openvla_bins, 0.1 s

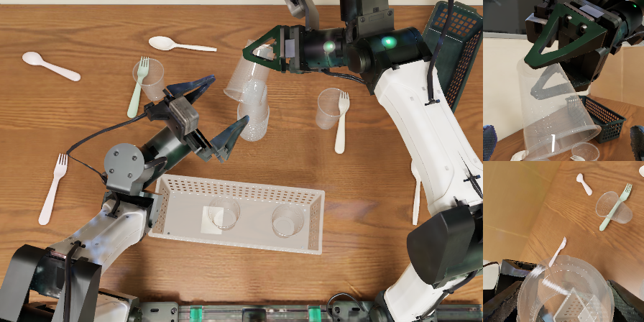R 26 -173 685, -89 -3 45, 45 -17 88, 54. L -26 -97 682, 77 -63 0, 61 75 -26, 90. Camera 904, 1 -33 -94

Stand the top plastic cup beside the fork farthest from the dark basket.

128 128 127 120 127 131 149 127 128 122 128 130 123 252
